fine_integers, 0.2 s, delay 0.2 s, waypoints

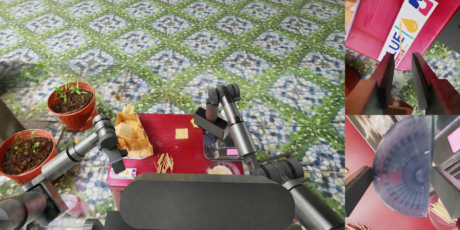R 597 -127 96, 11 -9 -99, -60 -80 0, 56. L 435 278 94, 0 1 -100, -87 -49 -1, 16. Camera -37 25 987, 65 2 -76, 3 -100 0
59694,-12714,9636,29232,-9813,2135,5619,43481,27778,9361,-27030,15813,29,1558

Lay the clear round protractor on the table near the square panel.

59067,-8535,6728,31123,-2600,2155,5368,43338,27845,9077,-27144,15698,7,1550
